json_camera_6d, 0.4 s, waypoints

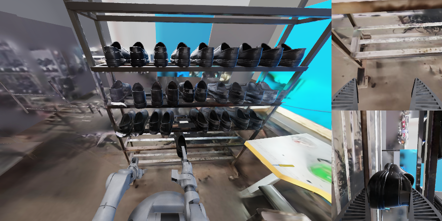R 127 321 728, 1 -39 92, 0 -92 -39, 91. L -215 490 786, -1 44 90, 100 2 0, 119. Base. Camera 559, 1 -84 -54
{"right": {"position": [0.127, 0.321, 0.728], "rotation": [-1.000, -0.005, 0.009, 0.001, -0.919, -0.393], "gripper": 0.091}, "left": {"position": [-0.215, 0.490, 0.786], "rotation": [0.013, -0.899, 0.437, 1.000, 0.015, 0.001], "gripper": 0.119}, "base": [0.000, 0.000, 0.000]}

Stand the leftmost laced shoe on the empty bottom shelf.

{"right": {"position": [0.123, 0.315, 0.768], "rotation": [-1.000, -0.004, 0.019, -0.004, -0.920, -0.393], "gripper": 0.050}, "left": {"position": [-0.215, 0.491, 0.786], "rotation": [0.013, -0.899, 0.437, 1.000, 0.015, 0.001], "gripper": 0.119}, "base": [0.000, 0.000, 0.000]}
